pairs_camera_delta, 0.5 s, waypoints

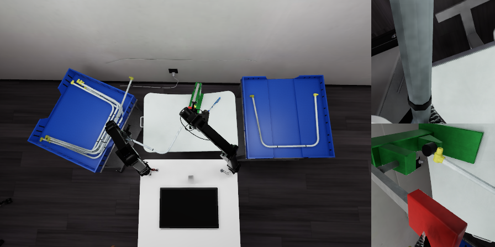R 30 -75 1425, -8 -36 93, -12 93 35, 0. L -394 109 1587, 26 29 92, 42 -89 16, 13. Camera 1712, -2 -20 -98

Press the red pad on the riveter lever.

R: position x=-1 y=-2 z=-1 rotation rx=+0.5 ry=-0.3 rz=+0.0 | L: position x=+7 y=+5 z=-1 rotation rx=-1.3 ry=+1.8 rz=-1.2 grip=-13
